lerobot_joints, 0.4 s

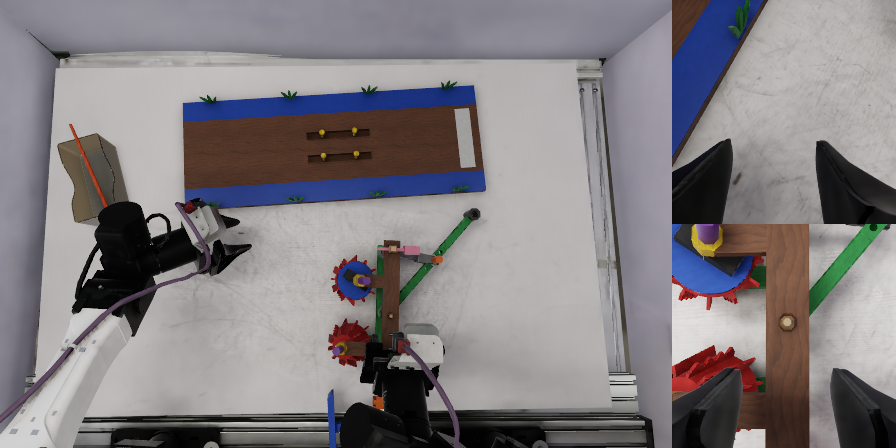R joints 62 73 56 -46 44 54, 215 -103 153, 78 -2 -63, -3 -100 -1, 51. L joints -3 100 57 0 53 27, 391 157 100, 38 -82 -42, -87 -48 14, 44. Camera 310 -6 841, 13 -1 -99, 0 -100 1
{"right_j1.pos": 62.1, "right_j2.pos": 73.0, "right_j3.pos": 56.2, "right_j4.pos": -46.2, "right_j5.pos": 43.6, "right_j6.pos": 53.5, "right_grip.pos": 59, "left_j1.pos": -3.3, "left_j2.pos": 99.5, "left_j3.pos": 56.9, "left_j4.pos": -0.3, "left_j5.pos": 53.1, "left_j6.pos": 27.5, "left_grip.pos": 51}

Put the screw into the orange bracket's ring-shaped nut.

{"right_j1.pos": 65.7, "right_j2.pos": 71.2, "right_j3.pos": 51.1, "right_j4.pos": -39.6, "right_j5.pos": 53.0, "right_j6.pos": 53.0, "right_grip.pos": 61, "left_j1.pos": 16.6, "left_j2.pos": 85.2, "left_j3.pos": 41.6, "left_j4.pos": 7.5, "left_j5.pos": 50.3, "left_j6.pos": 29.5, "left_grip.pos": 61}
